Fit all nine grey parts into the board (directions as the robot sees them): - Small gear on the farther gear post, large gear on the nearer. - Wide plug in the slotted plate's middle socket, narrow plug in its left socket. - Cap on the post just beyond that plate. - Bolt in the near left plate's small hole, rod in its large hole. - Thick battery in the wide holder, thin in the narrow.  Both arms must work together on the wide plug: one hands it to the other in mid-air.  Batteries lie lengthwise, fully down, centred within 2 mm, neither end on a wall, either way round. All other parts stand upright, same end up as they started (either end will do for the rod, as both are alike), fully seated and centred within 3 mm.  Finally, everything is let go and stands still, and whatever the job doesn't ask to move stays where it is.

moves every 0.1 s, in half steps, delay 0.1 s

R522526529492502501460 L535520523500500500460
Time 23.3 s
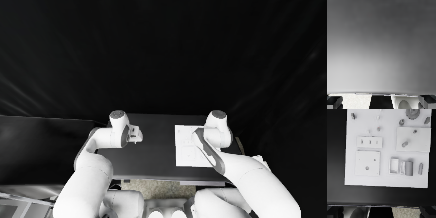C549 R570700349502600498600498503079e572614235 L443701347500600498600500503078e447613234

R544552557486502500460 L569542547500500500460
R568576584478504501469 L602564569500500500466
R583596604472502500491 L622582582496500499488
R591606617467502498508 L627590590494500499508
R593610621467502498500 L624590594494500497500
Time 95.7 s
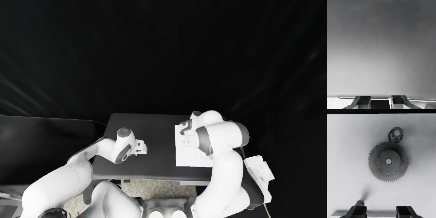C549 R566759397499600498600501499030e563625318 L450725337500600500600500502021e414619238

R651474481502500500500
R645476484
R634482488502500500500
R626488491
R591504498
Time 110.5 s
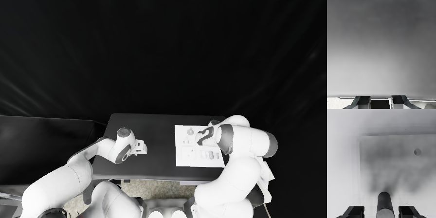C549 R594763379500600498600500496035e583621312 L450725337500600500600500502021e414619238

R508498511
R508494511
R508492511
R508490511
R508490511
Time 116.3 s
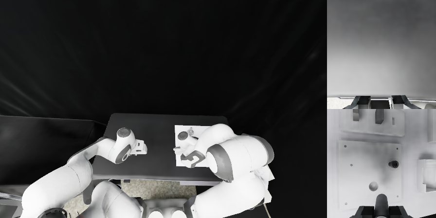C549 R554755352530595498595470498015e566611293 L450725337500600500600500502021e414619238

R492534513
R490536517
R489536524
R489534526
R491534525
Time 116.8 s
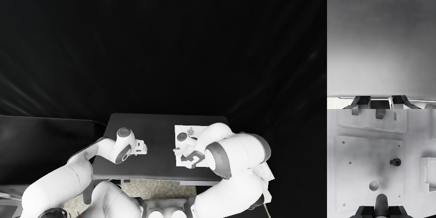C549 R554757351531595498595469498015e565612295 L450725337500600500600500502021e414619238

R491532525
R493530523
R493526521
R493524521
R493522519
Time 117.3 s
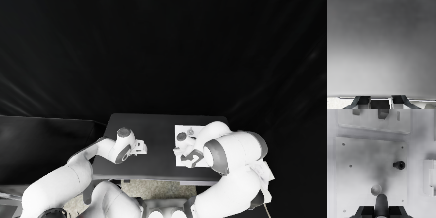C549 R554759352531595498595469498015e564613298 L450725337500600500600500502021e414619238

R493520519
R494518515
R495516509
R497510505
R498504500
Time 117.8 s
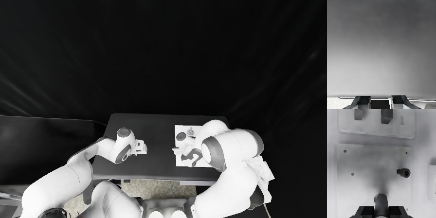C549 R553762355531595499595469497015e564615302 L450725337500600500600500502021e414619238

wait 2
R502496498
R502496498
R502496498
R502496498
R502496498
R502496498
R502496498
R502496498
R502496498
R502496498
R502496498
R502496498
R502496498
R502496498
R502496498
R495500497
R490504497
R485504496
R479506497
R477508495
R475510495
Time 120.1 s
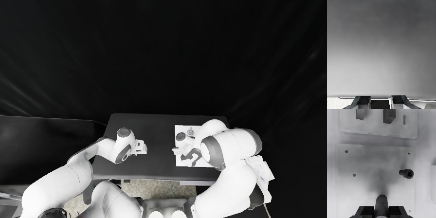C549 R552762355531595499595469497015e564615303 L450725337500600500600500502021e414619238

R479512495500498512490
R481514495501498524490
R485518496501498536490
R489520495500498544490
R494520497499498549490
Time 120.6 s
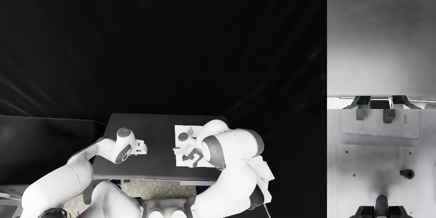C549 R553762355524597500597476497015e565615302 L450725337500600500600500502021e414619238

R495522497500498544490
R494520497499500534490
R496520499499500520490
R496520501498500512490
R498520500497500508490
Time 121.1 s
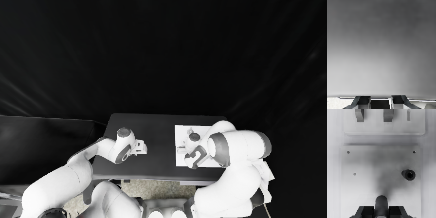C549 R554763354504600502600496498015e571615303 L450725337500600500600500502021e414619238

R500520500497500506490
R500514502495500507490
R500506502495500507490
R500506502495500507490
R498508502497500505490
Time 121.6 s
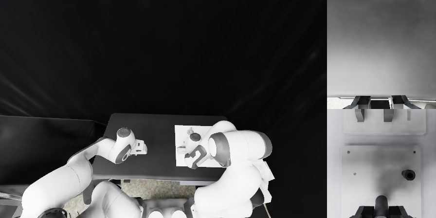C549 R555763354502600501600498498015e571615303 L450725337500600500600500502021e414619238

R498508502
R498508502
R498508502
R498508502
R498508502
R498508502
